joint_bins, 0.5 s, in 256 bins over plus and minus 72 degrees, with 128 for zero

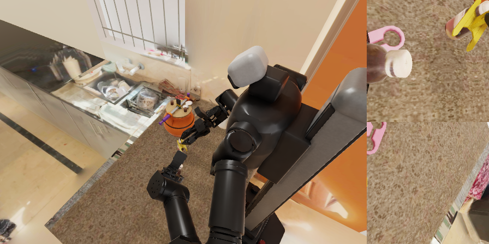R joints -8 -22 43 -143 -26 74 -3, 314 100 130, 43 66 -61, 84 -55 0, 23. L joints 73 61 37 -143 5 20 -41, 231 251 78, 23 -50 -83, -97 -15 -18, 41. Camera -93 565 987, 43 -50 -75, -76 -65 0

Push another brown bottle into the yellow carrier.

128 128 128 128 128 128 128 0 87 112 62 177 150 61 149 0
